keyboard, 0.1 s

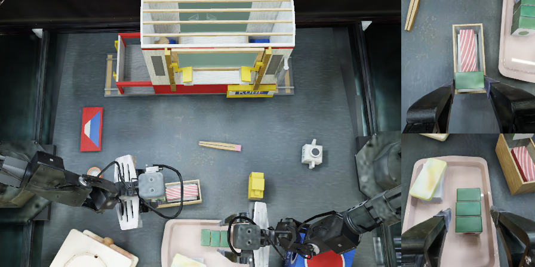R 50 918 4, -81 59 2, 3 0 100, 48. L -101 894 103, 57 82 8, 13 0 -99, 37. Camera 976, 0 96 26, 100 0 0

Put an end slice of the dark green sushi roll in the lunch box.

L> f3 s1 x37
